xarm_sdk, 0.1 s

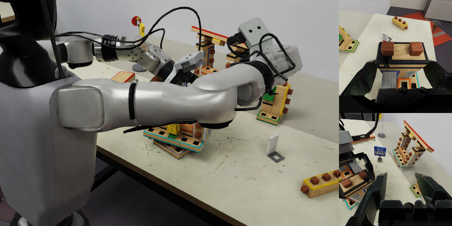R 390 -213 233, 56 69 -45, 83 -51 23, 50. L 320 -155 144, 16 -84 -53, -98 -19 2, 75. Camera -253 -467 541, 67 49 -55, 59 -81 0
right.set_servo_cartesian([390.0, -212.5, 232.6, 152.8, -59.4, 82.0])
right.set_gripper_position(516)
left.set_servo_cartesian([320.5, -154.8, 144.0, 178.4, -58.3, -77.5])
left.set_gripper_position(778)

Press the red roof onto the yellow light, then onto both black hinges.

right.set_servo_cartesian([390.0, -212.4, 232.4, 152.9, -59.4, 82.0])
right.set_gripper_position(523)
left.set_servo_cartesian([322.2, -159.1, 155.6, 180.4, -60.6, -79.8])
left.set_gripper_position(789)
